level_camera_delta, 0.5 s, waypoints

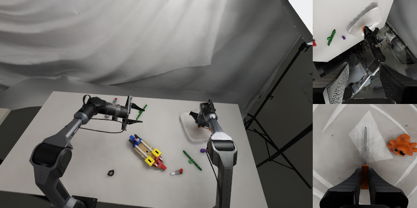R 301 874 557, 11 98 16, 77 1 -64, 10. L -59 664 471, 88 46 12, 16 -53 83, 50. Camera 919, 2 77 64, 100 -3 0

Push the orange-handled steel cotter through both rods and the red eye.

R430463497507505524490 L503505505499498500501
